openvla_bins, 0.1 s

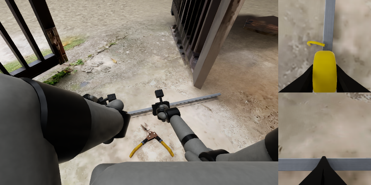R 111 87 867, -18 -6 98, 97 -18 17, 0. L -182 121 801, 41 53 74, 31 68 -66, 30. Base. Camera 747, 0 -69 -72

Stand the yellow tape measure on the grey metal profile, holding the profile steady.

128 128 128 128 128 128 0 125 127 127 129 126 128 170 128 128 128
